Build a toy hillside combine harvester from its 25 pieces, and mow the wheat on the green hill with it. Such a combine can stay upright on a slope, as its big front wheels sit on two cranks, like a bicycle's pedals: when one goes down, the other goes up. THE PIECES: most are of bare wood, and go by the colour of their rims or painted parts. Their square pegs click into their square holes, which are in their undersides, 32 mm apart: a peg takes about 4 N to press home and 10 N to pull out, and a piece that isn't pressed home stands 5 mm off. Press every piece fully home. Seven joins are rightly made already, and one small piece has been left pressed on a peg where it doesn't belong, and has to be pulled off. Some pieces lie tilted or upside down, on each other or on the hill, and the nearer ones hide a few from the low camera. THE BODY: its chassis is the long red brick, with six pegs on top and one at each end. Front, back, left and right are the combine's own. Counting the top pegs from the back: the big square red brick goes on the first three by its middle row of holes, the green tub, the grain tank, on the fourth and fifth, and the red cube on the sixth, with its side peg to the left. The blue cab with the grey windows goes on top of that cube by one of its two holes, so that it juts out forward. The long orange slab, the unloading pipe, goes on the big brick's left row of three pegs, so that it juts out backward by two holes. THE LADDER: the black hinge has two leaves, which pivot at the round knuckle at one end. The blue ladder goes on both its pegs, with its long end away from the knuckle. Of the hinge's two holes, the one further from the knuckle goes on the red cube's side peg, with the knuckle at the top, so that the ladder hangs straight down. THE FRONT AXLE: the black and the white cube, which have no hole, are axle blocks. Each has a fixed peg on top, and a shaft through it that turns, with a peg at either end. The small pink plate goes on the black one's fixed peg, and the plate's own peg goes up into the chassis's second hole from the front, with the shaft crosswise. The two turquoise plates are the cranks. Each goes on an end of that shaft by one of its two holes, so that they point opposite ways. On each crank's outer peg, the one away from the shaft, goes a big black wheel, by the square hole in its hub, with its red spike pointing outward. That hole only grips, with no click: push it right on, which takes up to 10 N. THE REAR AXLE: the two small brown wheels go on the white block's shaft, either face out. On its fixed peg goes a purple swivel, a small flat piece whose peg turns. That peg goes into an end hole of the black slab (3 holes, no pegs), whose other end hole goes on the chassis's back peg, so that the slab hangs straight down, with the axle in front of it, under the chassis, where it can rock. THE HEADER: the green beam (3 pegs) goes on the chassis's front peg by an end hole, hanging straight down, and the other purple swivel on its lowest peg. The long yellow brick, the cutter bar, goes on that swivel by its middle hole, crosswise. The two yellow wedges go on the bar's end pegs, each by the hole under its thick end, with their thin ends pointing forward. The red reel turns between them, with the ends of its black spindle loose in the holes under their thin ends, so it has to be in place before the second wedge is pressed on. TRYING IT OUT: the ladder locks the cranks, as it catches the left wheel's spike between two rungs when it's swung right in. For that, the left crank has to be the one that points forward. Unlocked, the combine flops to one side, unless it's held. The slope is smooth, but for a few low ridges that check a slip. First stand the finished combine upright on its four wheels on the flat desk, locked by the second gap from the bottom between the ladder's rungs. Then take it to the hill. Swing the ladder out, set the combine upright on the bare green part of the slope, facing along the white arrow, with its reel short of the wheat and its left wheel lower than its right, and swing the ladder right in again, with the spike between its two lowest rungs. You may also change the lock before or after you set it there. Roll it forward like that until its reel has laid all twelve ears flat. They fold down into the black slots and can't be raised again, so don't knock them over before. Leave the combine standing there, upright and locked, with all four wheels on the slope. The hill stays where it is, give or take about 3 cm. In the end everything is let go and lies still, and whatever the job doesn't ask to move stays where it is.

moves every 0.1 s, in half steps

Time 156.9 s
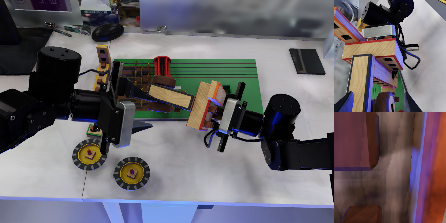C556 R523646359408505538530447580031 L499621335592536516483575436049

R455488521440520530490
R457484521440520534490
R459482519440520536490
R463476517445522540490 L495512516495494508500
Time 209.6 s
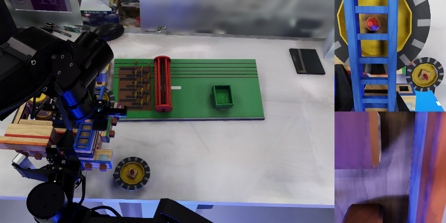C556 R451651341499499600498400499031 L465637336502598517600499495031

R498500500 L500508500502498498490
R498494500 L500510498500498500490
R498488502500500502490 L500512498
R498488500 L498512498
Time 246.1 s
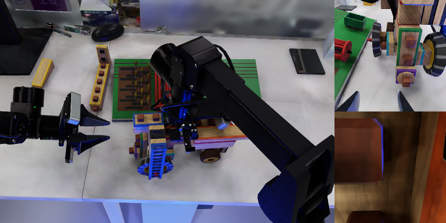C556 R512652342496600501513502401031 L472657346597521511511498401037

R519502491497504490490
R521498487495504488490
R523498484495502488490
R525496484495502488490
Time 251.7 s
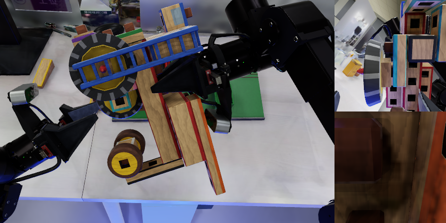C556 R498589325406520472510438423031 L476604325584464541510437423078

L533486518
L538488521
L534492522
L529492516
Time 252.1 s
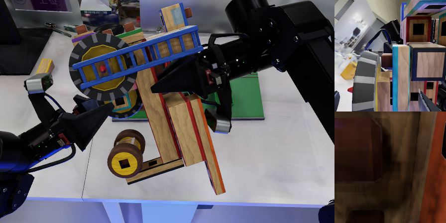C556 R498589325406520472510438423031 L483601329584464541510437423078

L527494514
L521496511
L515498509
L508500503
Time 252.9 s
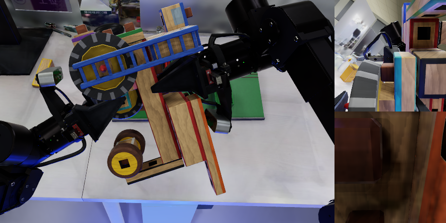C556 R498589325406519471511437423031 L487599331584464541511438423061

L502502500498500500492
L502504500498500500492
L502502500498500500492
hold
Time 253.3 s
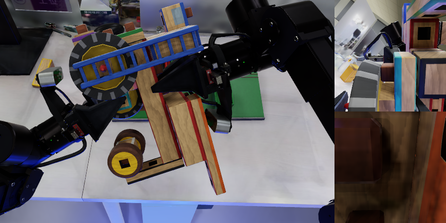C556 R498589325406519472510437423031 L487599331583464541511437423061

hold
hold
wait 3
L500502500500500500518
L500502500500500500518
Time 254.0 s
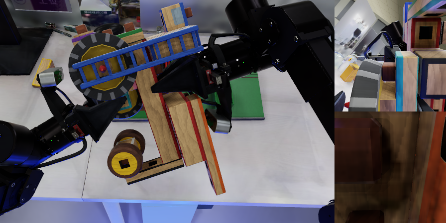C556 R497589325406519471511437423031 L487600331584464542511437423071

L500500500500500500512
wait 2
L498496498
hold
L490500495
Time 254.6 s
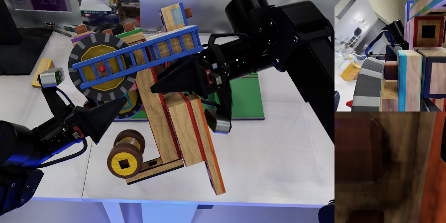C556 R498589325406519471511437423031 L487600331584465542511436424078

R500500502 L479504489
L475506486
L477508486
L473508486500502502500
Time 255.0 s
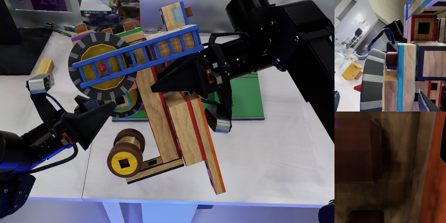C556 R498588325406519471511438422031 L482601329583464542512437424078

L467508486498502504500
L455512481494502506500
L448520479488502507500
L444526504479496509482
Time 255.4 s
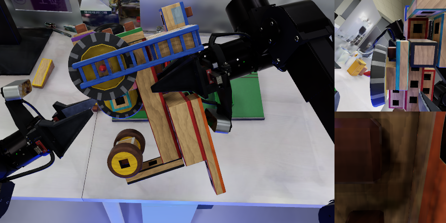C556 R498588325406519471511438423031 L472603326584469544515435426074

L444530530473488510482
L453530567471478510473
L462526593473472510482
L470530616473466514491
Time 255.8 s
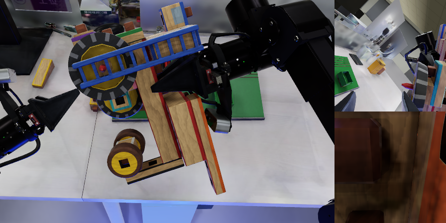C556 R498589325406519471511438423031 L464607340578483560529425441045

L473538628473462518500
L477552628474462526500
L482562623474464532500
R498514504504502494490 L488576615473466540500
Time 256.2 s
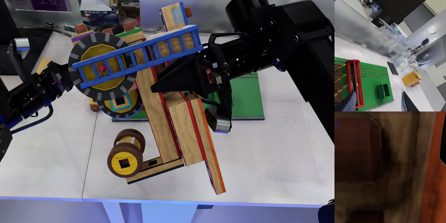C556 R498589325406520472510438422031 L461617364562506578554424464044

R495530508507502487490 L491586609471468548500
R491552513513502479490 L490600595470474556500
R489564513514502475490 L490608583468478560500
R493580517520502467490 L488612565466484564500
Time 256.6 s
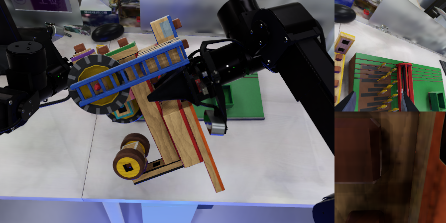C556 R496598327410535475501443418031 L460635383540541582581443488044

R495590518523500460490 L487610551466490566500
R504612522529496450490 L484602535468496566500
R512622523534492442490 L484596525470500562500
R528624524538486435490 L485582517474502556500
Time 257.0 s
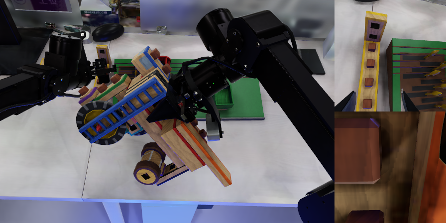C556 R497619331427565479490460409031 L458654391517567572598479498044

R538622525541482431490 L487572511477504550500
R550612527539478429490 L489558513482504535500
R558604528537474429490 L491550519488502523500
R564590528533472432490 L493528513495500512500
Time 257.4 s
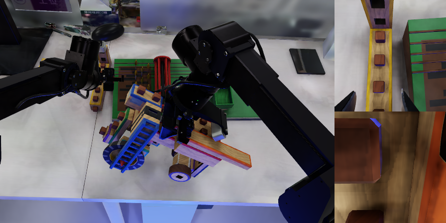C556 R504638334461591487494483402031 L457666394504576564600498496044

R568574527534472434490 L496510502
R564558528528474440490
R560548528526476444490
R548540527519482455490 L498496500
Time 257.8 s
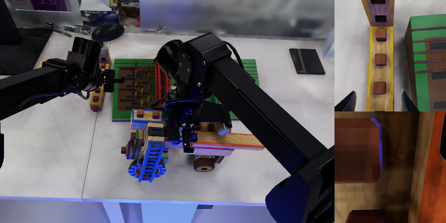C556 R511648337488599495507496400031 L457667394502577564600500496044

R538534525516488465490 L498496500
R531520520512494475490
R529508516513496479490
R531502514511498481490
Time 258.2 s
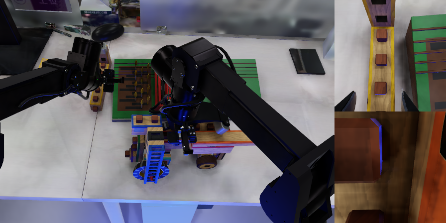C556 R511652339492600496511497401031 L457667394502577564600500496044

R531502512511498481490
R531502512511500481490
R531500512511500481490
R529496512509500483490
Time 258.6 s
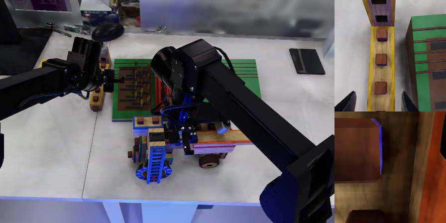C556 R512652339496600498511498401031 L457667394502577564600500496044

R523496510507500487490
R517496507505500492490
R510496505504500494490
R506498504
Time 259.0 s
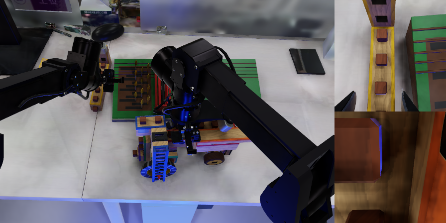C556 R514652340500600500511500401031 L457666394502577564600500496044

R504500502
hold
hold
hold
R500508500 L501510512
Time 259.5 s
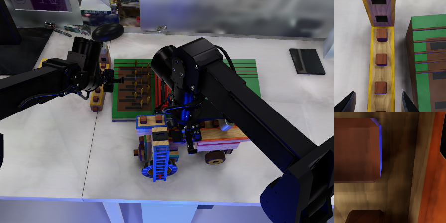C556 R515652340501600500511500401031 L457666394502576564600500496044

R500514500502500500490 L502522524500500498500
R500518500 L502534528
R498512502 L500542524
R496506502 L502534522
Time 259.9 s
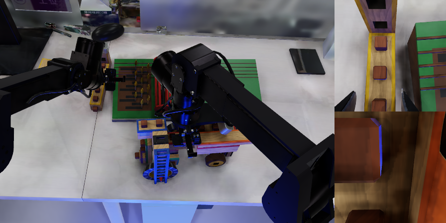C556 R515655340501600501511500401031 L457671399502577564600500497044

R496506500 L503526520
R498506498 L503522516
R498504498 L503520512
R498504498 L503514508
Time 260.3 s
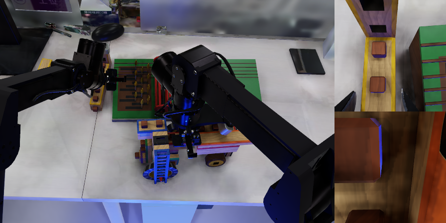C556 R515655340501600501511501401031 L457674401502577564600500497044

R498506496 L502510504
R498506496500500500514 L502508502500502498460
R498506498500500500509 L502510502500502498460
R498506498500500500506 L502510502500502498470
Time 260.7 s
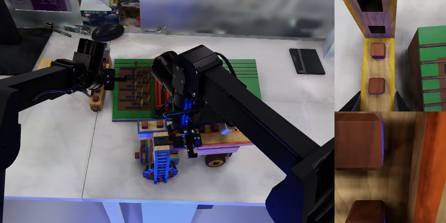C556 R515654340501600503512503401040 L457674401502576565600500496031

R498512498 L502508502500500498470
R498512498 L500508502500500498470
R498510498 L500508500
R496506498 L500508500
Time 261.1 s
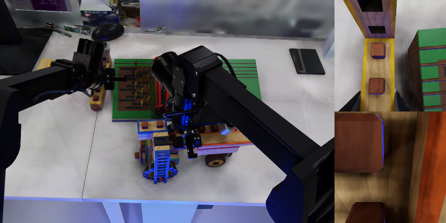C556 R515655340501600503512503401039 L457674402503576565600500496031

R496504498 L500508498
R496494498 L500488496
R498486496 L500470496498498496490
R498478496 L495454492501492482490
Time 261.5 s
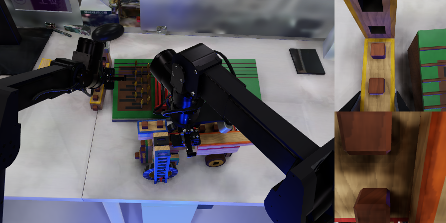C556 R514652340500600504512504401039 L457673401504577564600497497031

R500474496500502500500 L493438488506486468490
R502470496508502499500 L489420487513478451490
R502466496516502501500 L491412487518474439490
R502454504524502502500 L493410478517476429490
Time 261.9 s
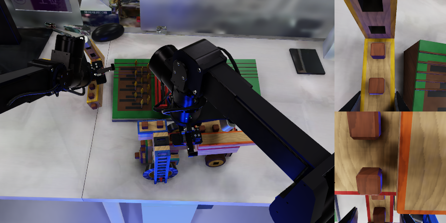C556 R514647339500600509512509401039 L454663397518571568594466510031

R501450512530502504500 L494410474517476427490
R501450516536502504500 L496408466513480425490
R499448518540502505500 L495406460513482423490
R504460530530488502500 L500408446511488421490
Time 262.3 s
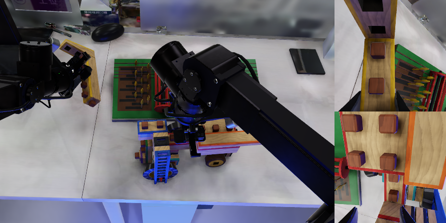C556 R514638341498595530513530406039 L452651388538555575566427521031

R513476539518476495500 L498408438509492421490
R521484547511462485500 L501410424505498421490
R528482552513452483500 L502412412504502420490
R534486558512442477514 L505422401501508426490
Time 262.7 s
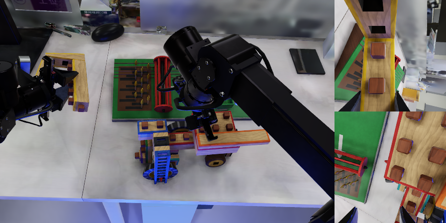C556 R519634349496593537537536414042 L450640371556532576522405524031

R536486562514436475514 L509428397497512432490
R539496566516434473525 L511440401496516442490
R541504567516432471518 L512452407497518450490
R541518569518432469511 L510464417495516460490
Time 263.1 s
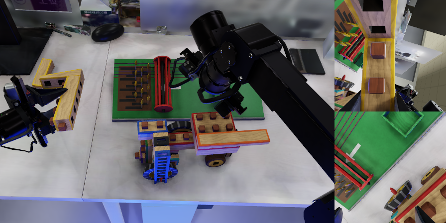C556 R528634361496590543573532439069 L451633353570514570489405530031

R545528567520432467500 L511470427496516468490
R546546563520434465500 L510476441496514478490
R550556563520436465500 L509482451497512482490
R548554555520442469500 L506484472501506490490
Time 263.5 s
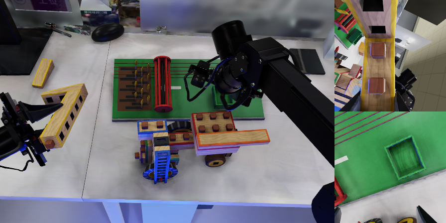C556 R538645371496588548595517476071 L452631342577506564478409536031

R543550547520448471500 L503486490
R537544540518456475500 L502486500
R533538538516462477500 L502488500
R521534537513474485500 L500490500
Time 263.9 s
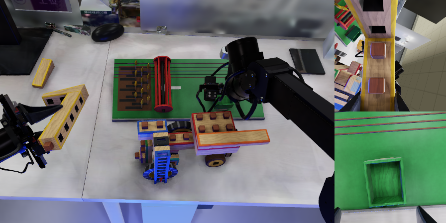C556 R546655377497584553600503502071 L452631341577505564477410536031

R511538537509482491500 L500490500
R500526524506490498500 L500492500
R497508514504496500500 L500494500
R497496510
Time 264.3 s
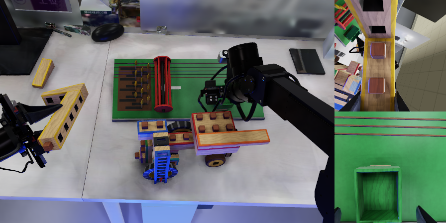C556 R547660379496584555600500507071 L452630341577504564477409534031

R497496508
R497496508
R497496508
R498498506
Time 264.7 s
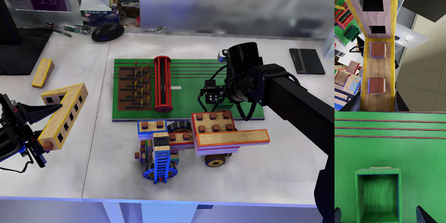C556 R547660380496583555600500507071 L452630341577504564477409534031

R498498504
hold
hold
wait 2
R499514510
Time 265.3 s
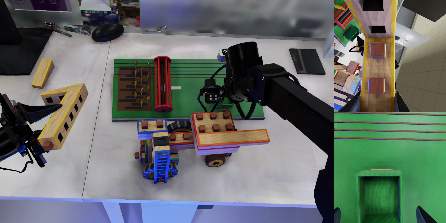C556 R547660381496583556600500508071 L452629341577504564477409534031

R497526520
R500534524
R500532522
R499524520
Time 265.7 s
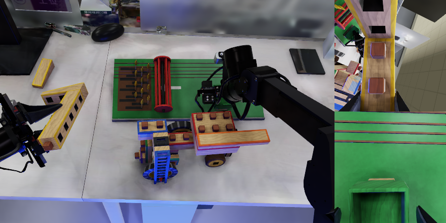C556 R546666385496583555600500508071 L452629341577504564477409534031

R499520518
R499514514
R499510510
R500506506
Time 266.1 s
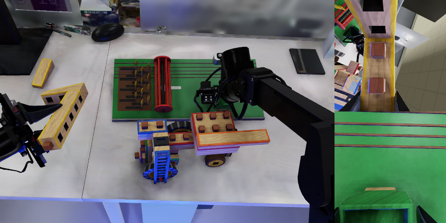C556 R546669387496583555600500508071 L452629341577504564477409534031

hold
R502498500500500500460
R502498500500498500460
R502498500500500500460
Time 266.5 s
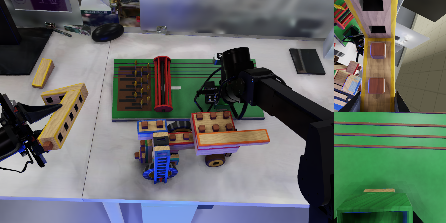C556 R546669387495583555600500508051 L452629341577504564477409534031

R500498500500500500460
R500498500500500500460
R500500500500500500460
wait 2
R500482496
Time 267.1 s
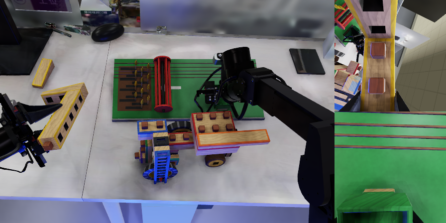C556 R546669387495583555600500508051 L452629341577504564477409534031

R497464492
R487448489500490500490
R475438490500480500490
R463434485496468498490
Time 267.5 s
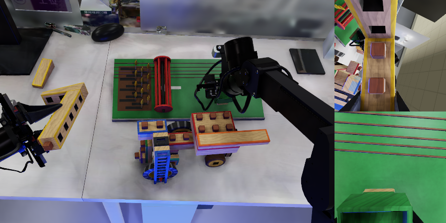C556 R544660386491583555599500515051 L452629341577504564477409534031

R456432477494460496490
R450424465492452495490
R447420456492446495490
R443422436491436493490
